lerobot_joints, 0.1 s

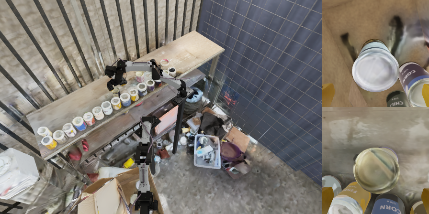R joints 47 142 145 -75 5 51, 386 176 705, 27 17 -95, -7 -98 -19, 94. L joints 134 164 119 -36 0 0, -366 588 404, -11 11 -99, 72 70 0, 93. Camera -551 646 1816, 40 -42 -81, -72 -69 0
{"right_j1.pos": 46.6, "right_j2.pos": 142.5, "right_j3.pos": 145.2, "right_j4.pos": -74.9, "right_j5.pos": 5.3, "right_j6.pos": 50.9, "right_grip.pos": 100, "left_j1.pos": 133.8, "left_j2.pos": 164.0, "left_j3.pos": 118.9, "left_j4.pos": -36.2, "left_j5.pos": 0.5, "left_j6.pos": -0.4, "left_grip.pos": 99}

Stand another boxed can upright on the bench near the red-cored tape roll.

{"right_j1.pos": 46.0, "right_j2.pos": 142.2, "right_j3.pos": 141.3, "right_j4.pos": -70.9, "right_j5.pos": 5.1, "right_j6.pos": 50.3, "right_grip.pos": 100, "left_j1.pos": 134.0, "left_j2.pos": 168.2, "left_j3.pos": 122.7, "left_j4.pos": -35.9, "left_j5.pos": 0.5, "left_j6.pos": -0.1, "left_grip.pos": 100}
